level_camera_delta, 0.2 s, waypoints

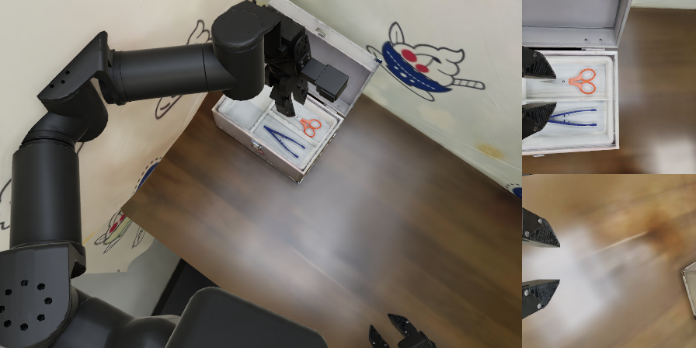R 258 972 -117, -25 85 47, 86 -2 50, 39. L 70 907 336, 18 97 -15, -60 -1 -80, 30. Camera 1085, 0 98 20, 100 0 0

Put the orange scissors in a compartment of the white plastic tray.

R500500500499499501501 L469450498501500499520
